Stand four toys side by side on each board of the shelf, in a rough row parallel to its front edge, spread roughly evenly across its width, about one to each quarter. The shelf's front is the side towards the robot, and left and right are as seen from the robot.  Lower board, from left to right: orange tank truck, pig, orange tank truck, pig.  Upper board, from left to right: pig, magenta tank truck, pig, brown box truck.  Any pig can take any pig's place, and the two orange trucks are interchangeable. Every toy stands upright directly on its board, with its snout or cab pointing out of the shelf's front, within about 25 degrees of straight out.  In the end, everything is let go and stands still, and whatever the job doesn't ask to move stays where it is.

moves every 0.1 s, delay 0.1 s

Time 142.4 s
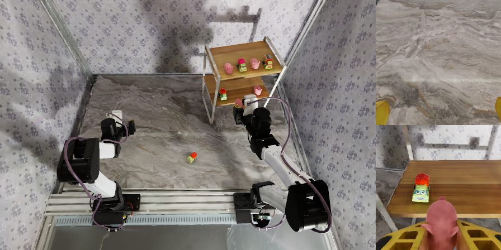C559 R557686386478527594597500523021 L416725388494548587600502506093

R511495505
R509496502
R507496503
R506498505
R505498506
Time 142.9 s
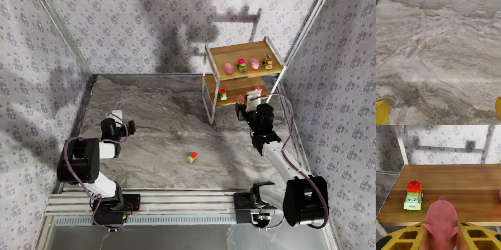C559 R559684390479527594598500522021 L416725388494548587600502506093

R506498506
R506497503
R506496500
R506495498
R506495498
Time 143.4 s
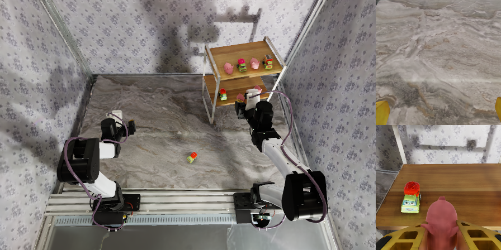C559 R559685392479528593598500522021 L416725388494548587600502506093

R506495498
R505496498
R505495498
R505496498
R504496498
R504497498
R504497498
R504497498
R504497498
R504497498
R504497498
R503497497
R501497497
R501497498
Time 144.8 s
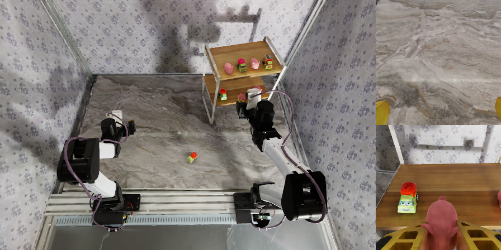C559 R560685392480529594598501521021 L416725388494548587600502506093

R501496498
R500496498
R500496498
R500496498
R500496498
R500496498
R500496498
R500498505
R499502513
R498507523
R497513531
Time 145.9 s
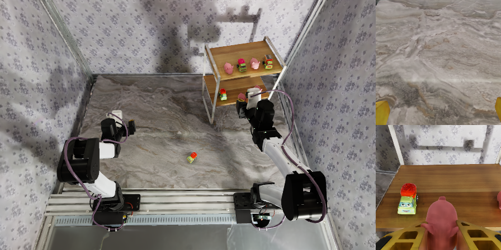C559 R560685393480529593598501521021 L416725388494548587600502506093

R496514533500499500500
R495510531501498499500
R496504525502498500500
R496504520501497499500
R497508515500497499500
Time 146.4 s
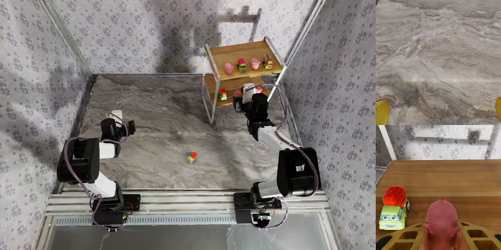C559 R559691403479533592597501522021 L416725388494548587600502506093

R497510513499496499500
R497512511498496499500
R497511510498497500500
R497511508
R498514506
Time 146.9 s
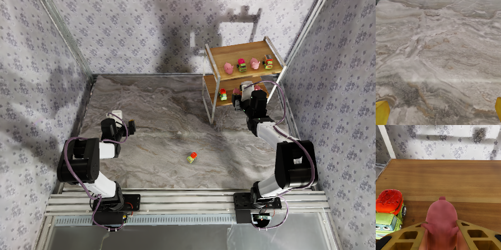C559 R558693407476535591597500526021 L416725388494548587600502506093

R498516505498498500500
R499513505
R499510504
R499507503
R499505503
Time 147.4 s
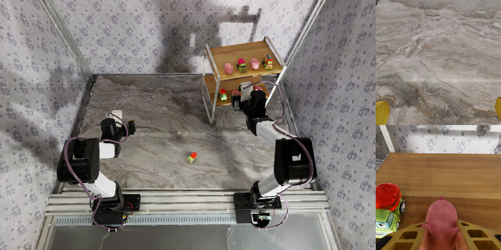C559 R557696407475537589596501527021 L416725388494548587600502506093

R499506503
R499506503
R499506503
R499506503
R500506503
R500506503
R500504501
R500503501
